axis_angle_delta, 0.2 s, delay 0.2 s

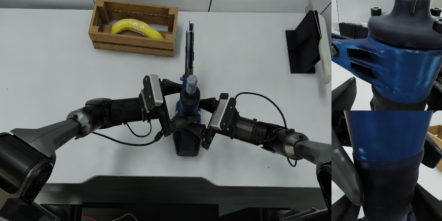R 271 -45 158, 35 90 -27, 93 -37 -3, 53. L 284 -44 196, 21 -95 -22, -96 -24 12, 77. Camera 35 17 920, 30 0 -95, 2 -100 1

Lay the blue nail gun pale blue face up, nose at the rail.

right position: 0.4 -0.1 0.3; rotation: 0.20 -0.89 -0.41 1.1; gripper: 1.3
left position: -0.4 -0.3 -0.1; rotation: 0.00 1.00 -0.06 0.4; gripper: 3.7
